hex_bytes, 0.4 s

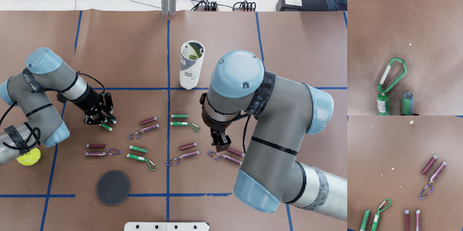R 108 613 189, 1 100 0, 26 0 -97, 87. L -227 778 280, 38 91 -20, 46 0 89, 15. Camera 795, 1 94 35, 100 -1 0

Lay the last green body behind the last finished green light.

8008008008008008000007837FD6E9800800800D46
